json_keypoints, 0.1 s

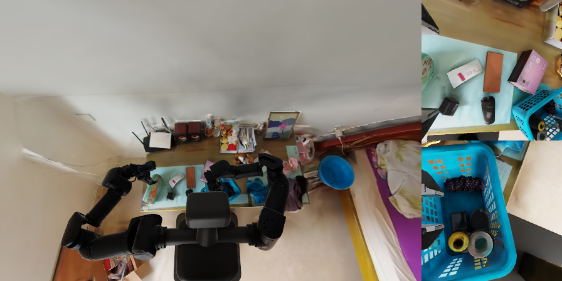R 238 -72 169, -9 -24 -97, -39 90 -18, 37. L 324 312 240, 8 -49 -87, -99 -17 0, 90. Camera 56 -3 1396, 39 -2 -92, -3 -100 1
{"right": {"points": [249.1, -44.1, 285.5, 249.3, -97.9, 174.6, 227.4, -46.8, 164.2]}, "left": {"points": [314.3, 371.1, 344.2, 270.1, 302.7, 240.3, 378.4, 321.4, 240.0]}}

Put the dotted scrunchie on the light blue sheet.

{"right": {"points": [248.8, -60.3, 281.2, 252.9, -122.2, 174.8, 228.5, -73.9, 160.4]}, "left": {"points": [314.7, 370.9, 344.0, 270.4, 302.6, 240.1, 378.6, 321.2, 239.8]}}
